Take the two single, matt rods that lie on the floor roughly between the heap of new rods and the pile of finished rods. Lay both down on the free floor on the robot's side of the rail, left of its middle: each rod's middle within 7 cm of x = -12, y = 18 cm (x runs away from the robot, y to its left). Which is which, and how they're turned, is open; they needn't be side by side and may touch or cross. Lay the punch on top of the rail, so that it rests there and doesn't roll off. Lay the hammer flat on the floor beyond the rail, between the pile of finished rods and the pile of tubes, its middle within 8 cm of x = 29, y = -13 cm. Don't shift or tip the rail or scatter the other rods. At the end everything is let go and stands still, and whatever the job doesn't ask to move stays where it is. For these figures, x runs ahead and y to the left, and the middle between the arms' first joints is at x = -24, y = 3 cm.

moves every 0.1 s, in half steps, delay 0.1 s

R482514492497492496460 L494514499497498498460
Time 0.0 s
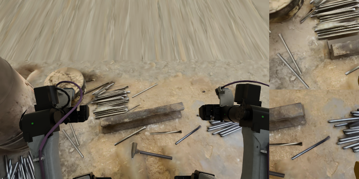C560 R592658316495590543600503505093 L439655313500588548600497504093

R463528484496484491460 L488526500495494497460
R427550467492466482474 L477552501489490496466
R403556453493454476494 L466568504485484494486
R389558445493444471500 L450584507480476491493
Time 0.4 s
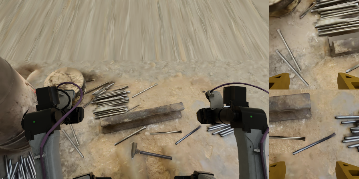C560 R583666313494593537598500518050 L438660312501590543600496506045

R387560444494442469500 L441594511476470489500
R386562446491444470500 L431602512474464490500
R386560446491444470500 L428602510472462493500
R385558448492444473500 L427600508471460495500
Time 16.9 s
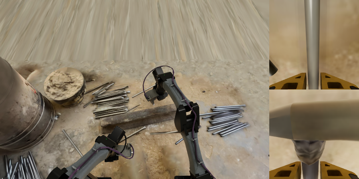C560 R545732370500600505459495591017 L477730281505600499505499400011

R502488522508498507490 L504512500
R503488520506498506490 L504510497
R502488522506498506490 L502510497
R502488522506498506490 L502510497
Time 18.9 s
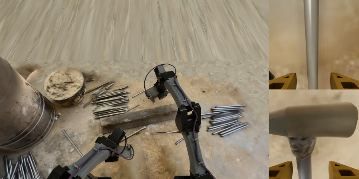C560 R544730374495599509458490590036 L478731281507600499503499400032

R503486495498500495500 L499450502
R505460496502502497500 L483404514499480502500
R503436495505502498500 L467366527499460502500
R493408492509500505500 L436374533494430503500
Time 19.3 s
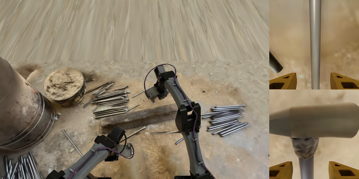C560 R544728373495599509458490590036 L478721285508600503507502400032

R479386488512500511500 L410404526485406506500
R453392474507498520500 L396442511477392508500
R428412460499496527500 L398458510478388506500
R404446447489492533500 L402470512481386505500
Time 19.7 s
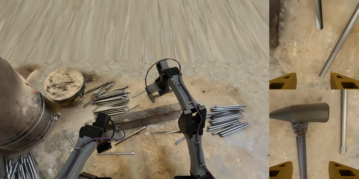C560 R541710373487598518458479588036 L464709292507600503554499416032

R391472437480490537500 L403476515484384505500
R386486437477490538500 L401482514485384506500
R386488437474492538500 L399484513487382507500
R388498438472492537500 L398490510489382508500
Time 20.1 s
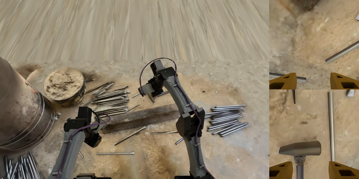C560 R524707365470595509456478587036 L449707295506600501591495459032

R391508437469492535500 L396494506491382509500
R405524445469494531500 L393500503491380509500
R416540454470494525500 L391504503492380510500
R437556465472496517500 L393512503496386511500
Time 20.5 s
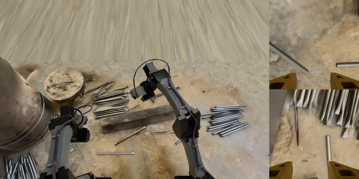C560 R511705358456590500454478586036 L436709295507600499599493510032

R450572475474498511500 L396518502498394512500
R464578482477500505500 L411524503499414513500
R472576489480500503500 L423530503499428513500
R477568492483500502500 L444532506499450513500
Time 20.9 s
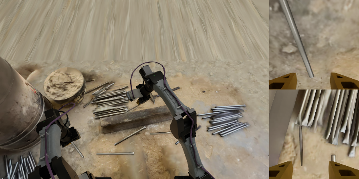C560 R505710354452587491453483587036 L422713294507600499581495558032

R482566492486500501500 L458534502500466512500
R483558493486500501500 L471526498499478511500
R486550492488500500500 L476514498497484510500
R486548492488500500500 L478504499497488510500
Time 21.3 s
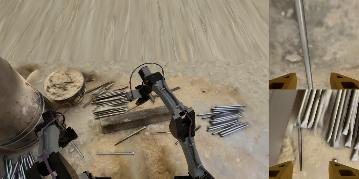C560 R505712354451587490453483587036 L420717295505600501575496566032

R488548493488500500500 L479504497497490510500
R489548491488500500500 L480502496495490509500
R489548491487500499500 L481502494495490509500
R490544492489500499500 L483502493496492507500
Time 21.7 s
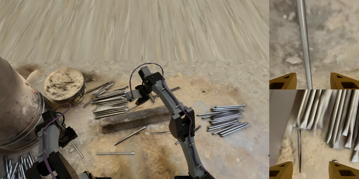C560 R504714354450586489453484587036 L419717295503600500574497568032

R492530493492502498500 L488500498497494505500
R496504500 L492500498
R496490503
R500490504
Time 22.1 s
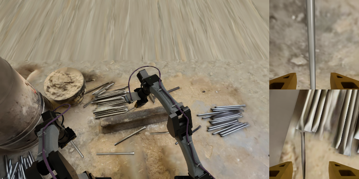C560 R503719353451586485454489588036 L418718294501600499572500570032

R501490503
R501490503
R501490503 L500498504
R501490503
R501492503
R501492503
R501490503
R501492503
R501492503
R501492503
R501492503
